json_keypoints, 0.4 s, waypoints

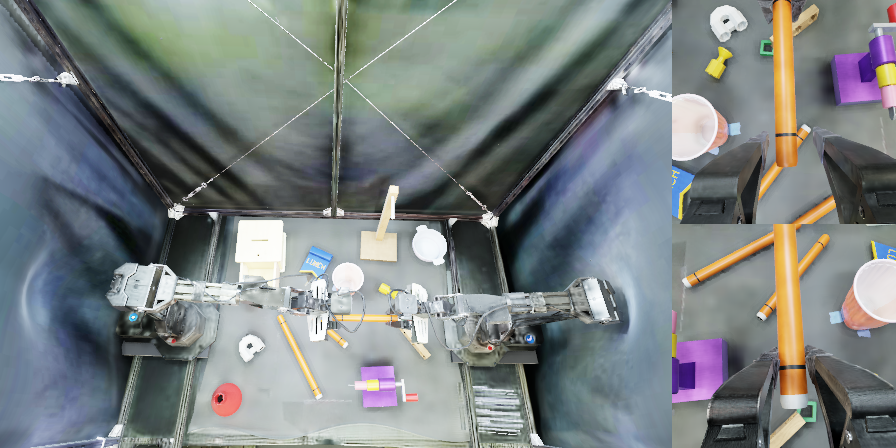R -2 -157 213, 0 72 -70, 100 0 1, 17. L -6 -23 236, 0 -64 -77, -100 -1 1, 35. Camera -228 11 1225, 45 -1 -89, 2 -100 3
{"right": {"points": [-2.9, -242.9, 296.6, -20.8, -156.9, 212.9, 16.0, -156.7, 213.3]}, "left": {"points": [-6.5, 53.5, 328.2, -33.9, -23.1, 235.8, 21.3, -22.5, 235.4]}}

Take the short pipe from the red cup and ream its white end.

{"right": {"points": [-3.0, -242.5, 295.3, -12.5, -156.7, 211.4, 7.5, -156.6, 211.6]}, "left": {"points": [-2.2, 33.6, 307.3, -30.4, -41.8, 214.0, 25.8, -42.0, 214.1]}}
